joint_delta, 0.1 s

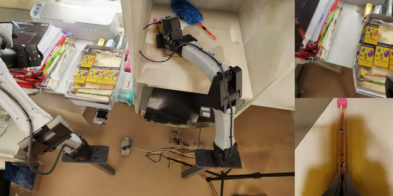R joints 31 122 114 -26 13 9, 544 -35 224, 81 21 -55, 25 -97 -1, 5. L joints 46 78 113 -88 25 29, 239 454 384, 69 10 -71, 14 -99 0, 98. Camera -161 29 825, 50 0 -87, 3 -100 2

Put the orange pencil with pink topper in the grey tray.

R501521548441492496495
